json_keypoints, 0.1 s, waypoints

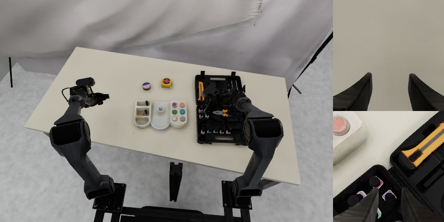R 432 -191 84, 39 34 -85, 70 -71 4, 25. L 415 386 136, 36 9 -93, 24 -97 0, 39. Camera -132 15 962, 51 1 -86, 0 -100 -2
{"right": {"points": [384.9, -231.9, 186.4, 416.4, -175.3, 82.9, 448.0, -207.2, 84.9]}, "left": {"points": [371.2, 374.4, 247.1, 421.7, 356.7, 135.7, 407.3, 414.3, 135.8]}}

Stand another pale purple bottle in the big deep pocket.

{"right": {"points": [383.3, -233.5, 181.8, 413.7, -176.7, 78.1, 445.1, -209.0, 79.4]}, "left": {"points": [371.5, 374.2, 247.2, 421.8, 356.6, 135.6, 407.4, 414.7, 136.0]}}
